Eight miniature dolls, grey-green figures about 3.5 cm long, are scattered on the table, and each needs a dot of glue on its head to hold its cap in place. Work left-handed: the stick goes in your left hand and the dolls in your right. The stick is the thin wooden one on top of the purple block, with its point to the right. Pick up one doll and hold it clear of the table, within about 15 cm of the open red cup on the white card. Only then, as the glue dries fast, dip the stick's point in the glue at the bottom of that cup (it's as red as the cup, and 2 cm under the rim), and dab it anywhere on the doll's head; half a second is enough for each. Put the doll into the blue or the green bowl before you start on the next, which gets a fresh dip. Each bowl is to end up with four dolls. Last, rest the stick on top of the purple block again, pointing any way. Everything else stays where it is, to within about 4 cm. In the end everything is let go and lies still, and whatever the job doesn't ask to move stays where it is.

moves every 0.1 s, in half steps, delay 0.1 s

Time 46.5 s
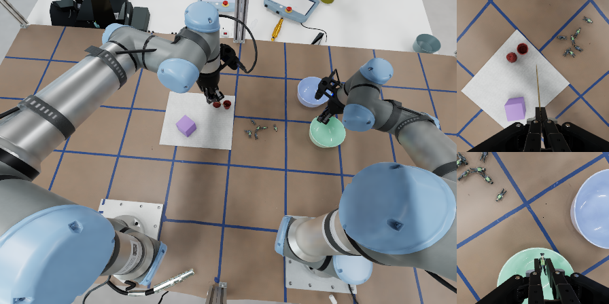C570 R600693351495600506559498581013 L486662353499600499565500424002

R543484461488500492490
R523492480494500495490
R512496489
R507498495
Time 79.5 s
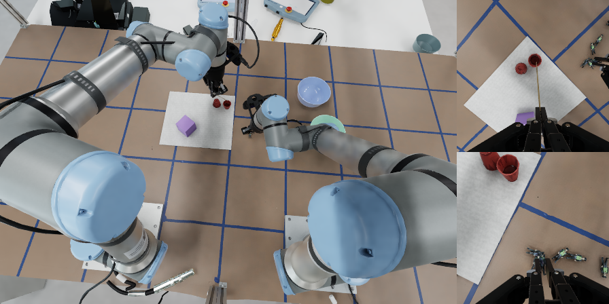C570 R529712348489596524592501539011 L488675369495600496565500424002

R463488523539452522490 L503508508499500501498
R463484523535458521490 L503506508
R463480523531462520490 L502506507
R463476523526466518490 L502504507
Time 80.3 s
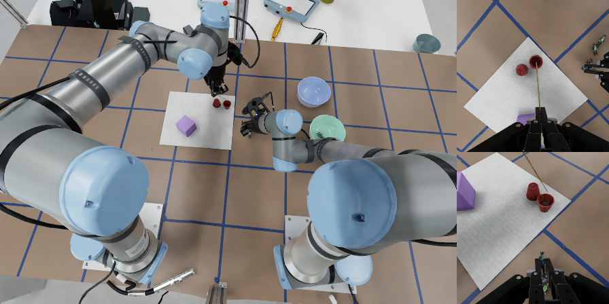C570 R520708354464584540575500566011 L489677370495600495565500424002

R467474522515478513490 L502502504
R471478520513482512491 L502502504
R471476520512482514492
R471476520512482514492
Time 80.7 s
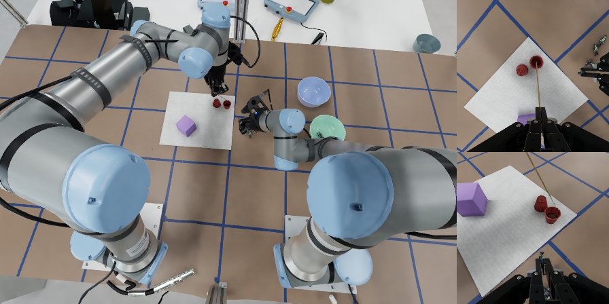C570 R516705356455579542568500573009 L489677371494600494565500424002

R467474522514480515492
R467474522514480515492
R471476520511482512492
R473478518509482514492
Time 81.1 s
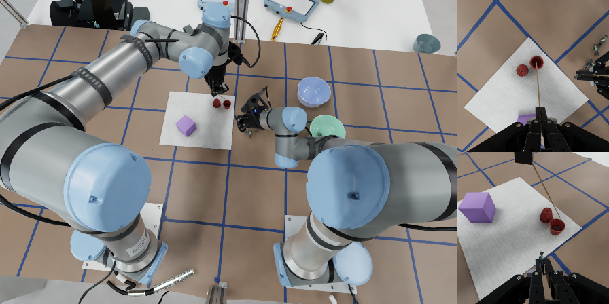C570 R512702359447574542562500578009 L489677371494600494565500424002

R474480517508484512492
R475480516508484512492
R478482515508486512492
R480482514508486510492
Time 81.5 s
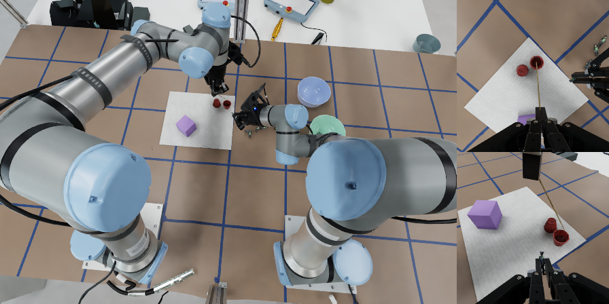C570 R510700360442570540557500582009 L489677371494600494565500424002

R481484515508488510492
R482484514506488508492
R485486511506490508492
R486488509505492507492
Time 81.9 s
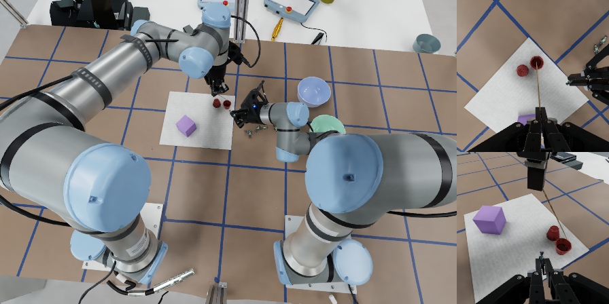C570 R507698362437567539553500585009 L489677371494600495565500424002

R488490508505492507492
R488490508505492507492
R489490509505492507492
R490492508503492505492
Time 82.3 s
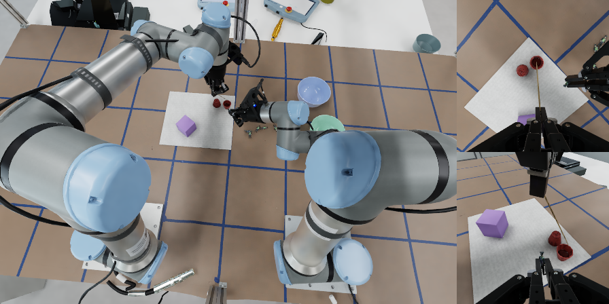C570 R506697363434564538550500587009 L489677371494600495565500424002

R492492506503492505492
R492494506503494505492
R493494505500494506492
R493494505502494504492
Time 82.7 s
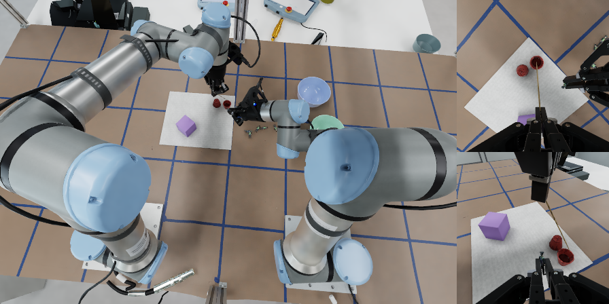C570 R504696364431562537547500588009 L489677371494600495565500424002

R493494505502496504492
R493494505502496504492
R495494506502496504492
R495494506502496504492
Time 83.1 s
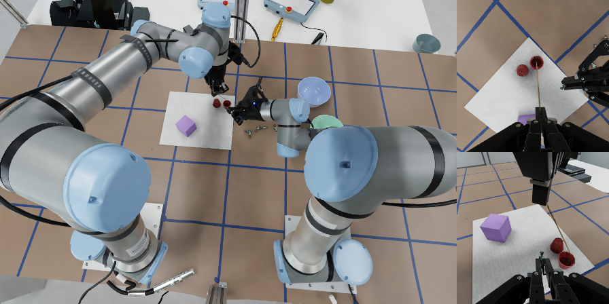C570 R504695364429561536545500589009 L489677371494600495565500424002

R495494506503494505492
R495496503502494504492
R495496503502494504492
R495496503502496504492
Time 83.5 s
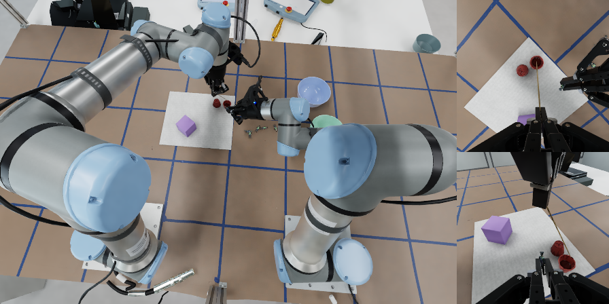C570 R503695365427559535543500590009 L489677371494600494565500424002

R497496503
R497498503
hold
hold
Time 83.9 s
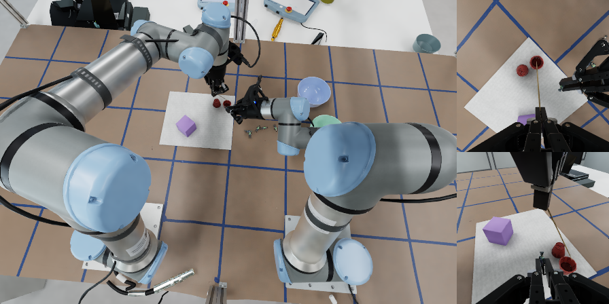C570 R502695365426558534542500591009 L489677371494600494565500424002

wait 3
L500508500
L500516500
L500526500
L500532500
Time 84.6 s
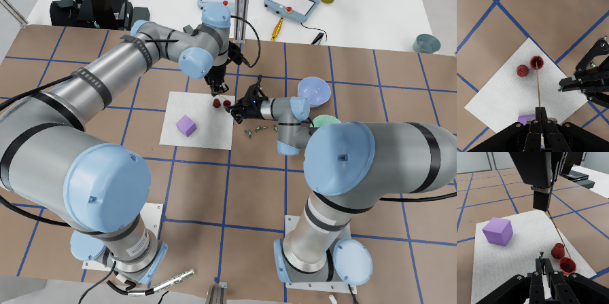C570 R502694365426557534542500591009 L489677371494600495565500424002

L500536500
L500536500
L500538497
L500538497
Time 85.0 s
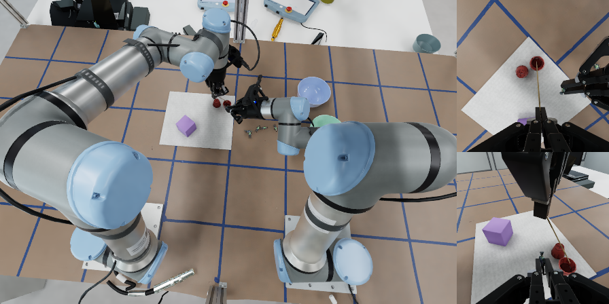C570 R502694365426557534542500591009 L489681371494600495565500424002

L500536497
L499536499
L500528500
L500522500
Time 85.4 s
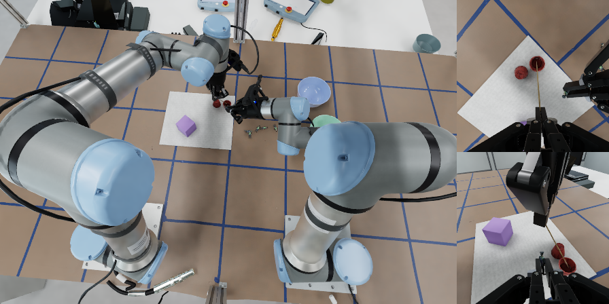C570 R502694365426557534542500591009 L489686371494600495565500424002

L500514500
L499508499
L499506499
L499504499
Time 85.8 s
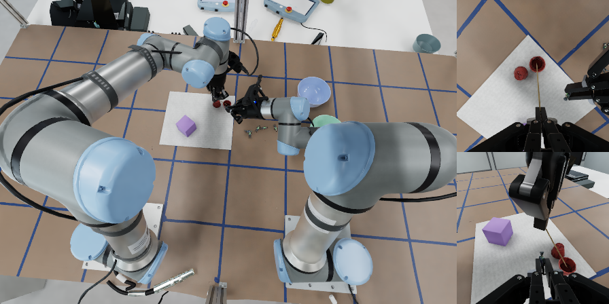C570 R502694365426558534542500591009 L489687371494600495565500424002

L499476499
L500448500
L495406479
L488370460
L479356427
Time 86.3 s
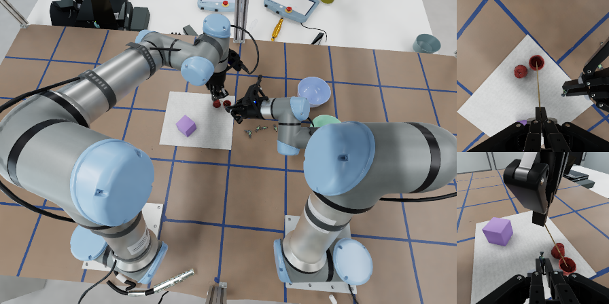C570 R502694365426558534542500591009 L489683370494600494565499424002

L472350402
L476384416
L477406421
L478422429
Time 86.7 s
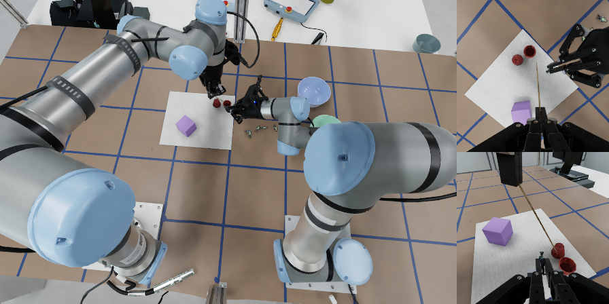C570 R502694365426558534542500591009 L486665360494600494565500424002

L484444448
L490462464
L495478479
L497488489
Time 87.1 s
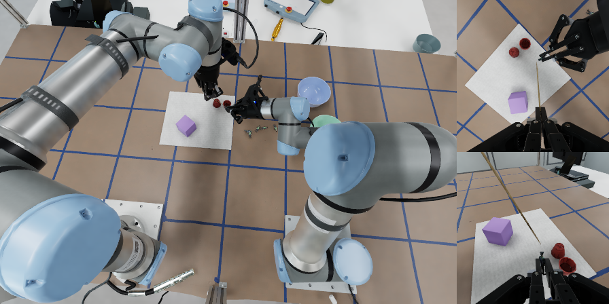C570 R502694365426558534542500591009 L484659354494600494565500424002

L500492494
L500494497
L500496497
hold
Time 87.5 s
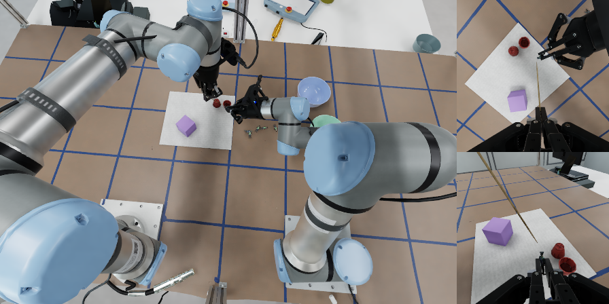C570 R502694365426558534542500591009 L484658353494600494565500424002

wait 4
L501502501
L504504501
L506504503
L509506502
L510506504
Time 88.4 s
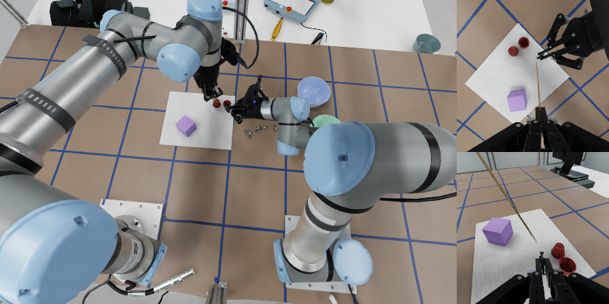C570 R502694365426558534542500591009 L484658353494600495565500424002

L510506504
L510506504
L509506505
L507504504
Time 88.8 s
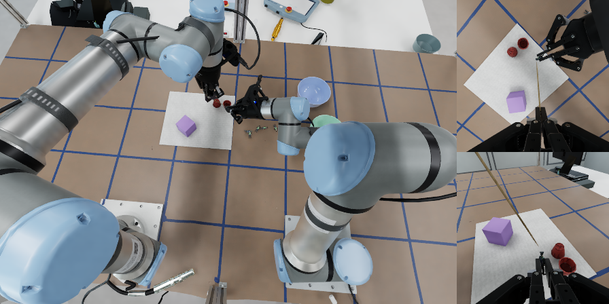C570 R502694365426558534542500591009 L485659353494600494565500424002

L506504503
L506504503
L504504501
L503506503
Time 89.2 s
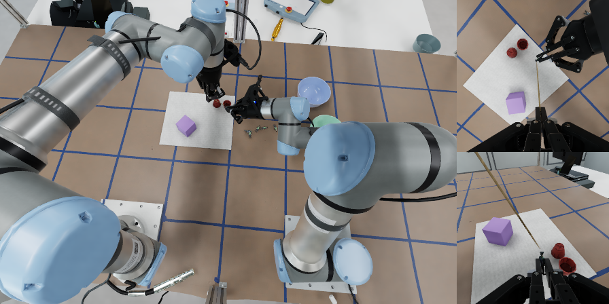C570 R502694365426558534542500591009 L486659353494600494565500424002

L501508501
L501508501
L500510500
L500510500
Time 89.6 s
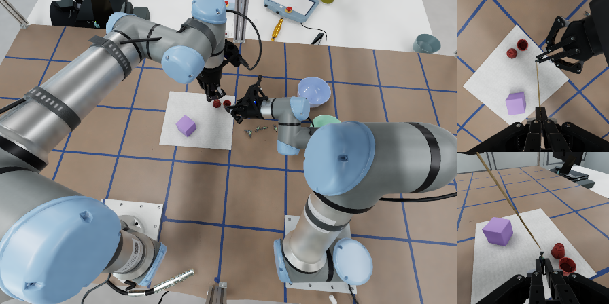C570 R502694365426558534542500591009 L486660353494600495565500424002

L500510500
L500508500
L500508500
L500506500
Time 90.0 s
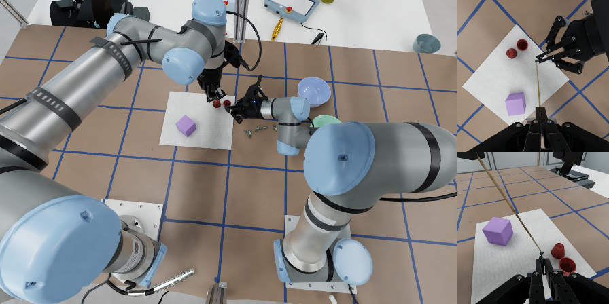C570 R502694365426558534542500591009 L486661353494600495565500424002

L500504500
L500504500
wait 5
R506500503
R519502509503500494492
R542506519505500486492
R572512530509500475492
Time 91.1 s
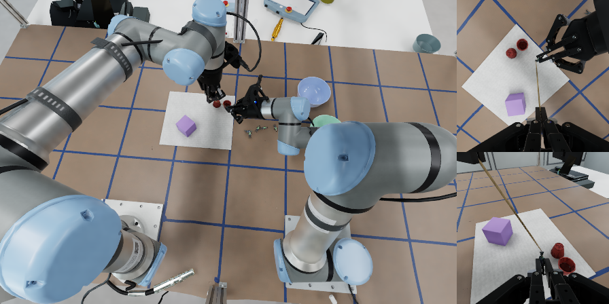C570 R503694365426558534542500591009 L486661353494600495565500424002

R603516541512498465492
R634518545514496454492
R662520544516492447492
R689520538514488437492
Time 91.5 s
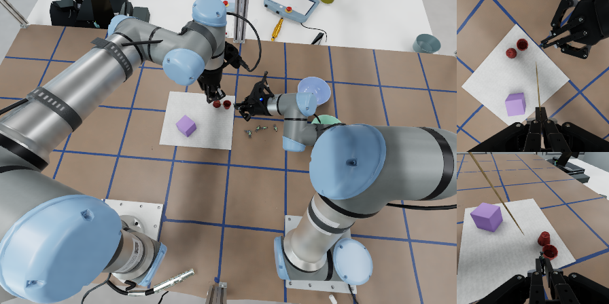C570 R514696370434565537541490591009 L486661353494600495565500424002

R711518525510482431492
R729514509506476427492
R740508490502470426492
R746502468495464425492
